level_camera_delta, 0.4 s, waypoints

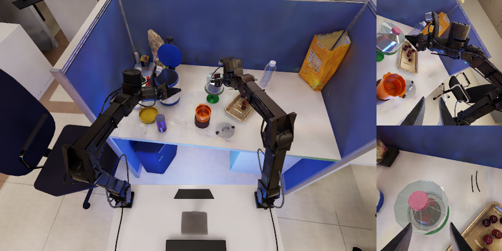R 164 711 709, -15 65 75, 99 4 17, 46. L -51 600 531, 93 21 31, 35 -77 -53, 20. Camera 916, -1 85 52, 100 1 0

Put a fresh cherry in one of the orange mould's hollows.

R570560470468553507490 L500500500500500500501
